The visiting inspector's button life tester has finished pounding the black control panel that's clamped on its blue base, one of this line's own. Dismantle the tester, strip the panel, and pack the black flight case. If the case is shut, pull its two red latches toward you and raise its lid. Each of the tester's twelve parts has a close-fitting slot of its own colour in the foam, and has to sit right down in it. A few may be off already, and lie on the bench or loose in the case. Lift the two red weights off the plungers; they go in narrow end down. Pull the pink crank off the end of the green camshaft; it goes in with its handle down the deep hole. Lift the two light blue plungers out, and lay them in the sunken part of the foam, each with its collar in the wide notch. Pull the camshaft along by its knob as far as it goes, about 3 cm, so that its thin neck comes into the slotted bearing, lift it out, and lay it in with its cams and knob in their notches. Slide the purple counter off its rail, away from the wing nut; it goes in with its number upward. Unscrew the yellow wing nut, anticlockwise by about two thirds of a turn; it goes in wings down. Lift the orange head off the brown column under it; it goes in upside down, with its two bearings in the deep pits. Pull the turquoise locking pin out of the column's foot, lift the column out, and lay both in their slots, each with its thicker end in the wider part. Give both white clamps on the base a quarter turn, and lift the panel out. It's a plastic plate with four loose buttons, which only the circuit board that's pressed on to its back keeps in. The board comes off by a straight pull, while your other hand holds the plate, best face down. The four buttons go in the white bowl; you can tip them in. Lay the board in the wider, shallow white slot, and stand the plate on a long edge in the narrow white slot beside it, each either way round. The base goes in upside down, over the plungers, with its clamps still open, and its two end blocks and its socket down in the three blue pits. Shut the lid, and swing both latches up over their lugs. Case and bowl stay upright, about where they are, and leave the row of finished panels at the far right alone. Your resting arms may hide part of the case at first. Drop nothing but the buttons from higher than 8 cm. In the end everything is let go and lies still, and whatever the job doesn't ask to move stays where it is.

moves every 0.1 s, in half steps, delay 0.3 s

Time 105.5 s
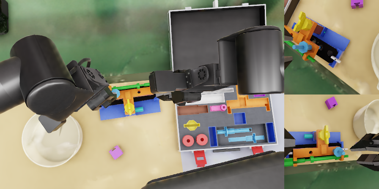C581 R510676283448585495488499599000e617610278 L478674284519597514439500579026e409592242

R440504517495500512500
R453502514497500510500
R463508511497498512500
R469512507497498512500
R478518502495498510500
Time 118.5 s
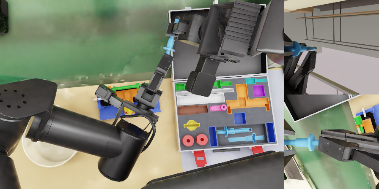C581 R520649317459584535412453511025e625580282 L518653302544474586488403477009e439611258

R498500500500500502493
R498500498500500502493
R498500500500498500493
R500500498
R500498498
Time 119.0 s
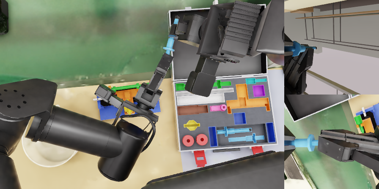C581 R520649317459584535413452511009e625580282 L518653303544474586489403477009e439611258

R500498500
hold
L500500500500500500514
L500500500500500500508
L500500500500500500506
hold
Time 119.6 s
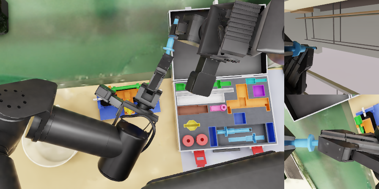C581 R520649317458584535413453510009e625580282 L518653302544474586488403477010e439611257

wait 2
L484508475
L470516449498500500500
L465524441
R509496491501486494493 L469514467482494496534
R518490483503470490492 L469504491470490493534e456496474
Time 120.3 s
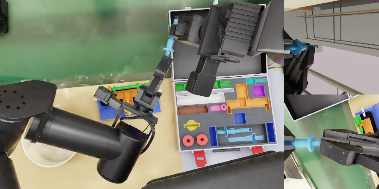C581 R520649316458584534413453510009e625580282 L515653298545474586488404477017e437612256

R530494481505466486492 L470498499467488491524e452490474
R534502475505466486492 L466500499467486491507
R541512464503464486492 L464506493465486491500
R548518460503464486492 L463508489465488491500
R550524458503468488492 L465510483468488493500
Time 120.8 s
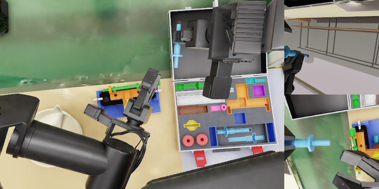C581 R524649311458587526409461487009e628577280 L508656293537493593483401499051e428612250

R548528456503470490492 L466510481472488494500
R535522463503478492492 L475510484478492494500
R535524463503480492492 L476514482478492494500
R540530455501476490492 L472518477476492494500
R542532456501478490492 L472518475478492494500
